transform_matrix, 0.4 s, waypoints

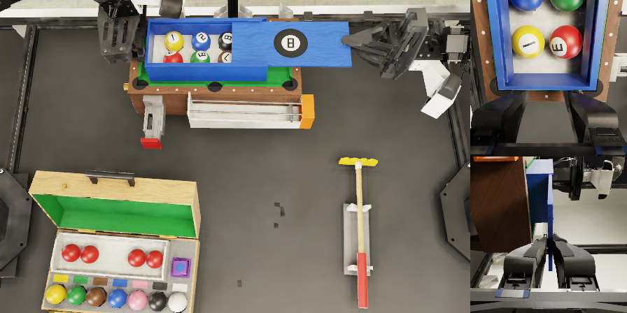R 261 -189 165, 3 100 0, 1 0 100, 5. L 269 154 155, 0 -17 -98, -100 1 -1, 39. Camera -144 -2 782, 33 0 -95, -1 -100 -1
right matrix: -1.000 0.008 0.027 0.261 0.027 0.000 1.000 -0.189 0.008 1.000 0.000 0.165; gripper: 0.005
left matrix: -0.013 -1.000 0.003 0.269 -0.985 0.012 -0.175 0.154 0.175 -0.005 -0.985 0.155; gripper: 0.039

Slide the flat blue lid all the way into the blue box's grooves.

right matrix: -1.000 -0.001 0.020 0.260 0.020 0.000 1.000 -0.147 -0.001 1.000 0.000 0.165; gripper: 0.000
left gripper: 0.038
